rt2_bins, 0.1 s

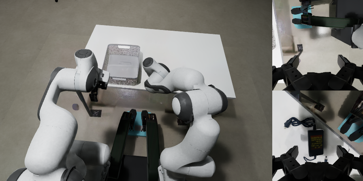R 599 -133 100, 24 -32 -92, -55 73 -40, 85. L 323 246 314, -1 0 -100, -100 2 1, 85. Camera -136 4 1142, 52 2 -85, 8 -100 2

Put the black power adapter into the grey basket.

0 128 128 128 128 128 128 0 128 128 128 128 128 128 0
